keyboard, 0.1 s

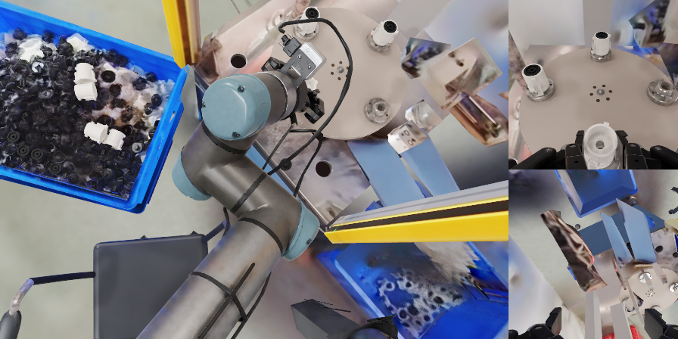R 648 284 81, -15 88 45, -97 -3 -26, 88. L 172 630 300, 50 74 45, 67 0 -74, 38. Camera 821, 11 97 21, 99 -11 0

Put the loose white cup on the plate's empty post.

L> f1 x38
